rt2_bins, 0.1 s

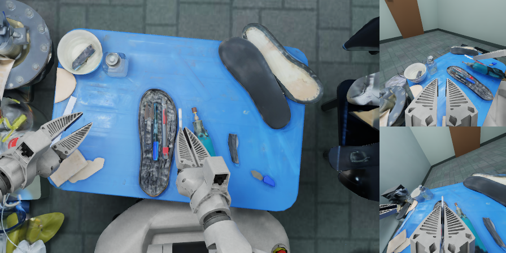R 486 -1 122, 78 24 -58, 0 -92 -39, 6. L 525 230 147, 50 -59 -64, -76 -65 1, 25. Camera 414 -19 1467, 7 0 -100, -6 -100 -1

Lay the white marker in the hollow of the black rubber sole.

0 132 141 116 134 129 125 250 128 128 128 128 128 128 203
